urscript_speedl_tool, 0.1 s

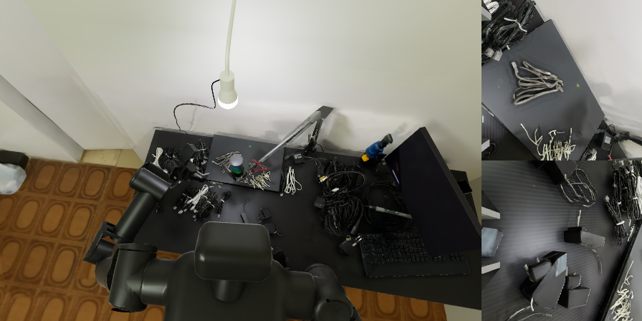R 133 1230 128, -37 70 60, 85 0 53, 46. L -147 1105 474, 54 71 45, 64 0 -77, 107. Camera 1261, 2 91 41, 100 -2 0

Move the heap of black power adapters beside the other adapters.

speedl(in_tool([0.116, 0.014, -0.181, -0.04, 0.02, 0.03]), a=5) # right
rq_move(136) # right
speedl(in_tool([0.000, 0.000, 0.000, 0.00, 0.00, 0.00]), a=5) # left
rq_move(1) # left
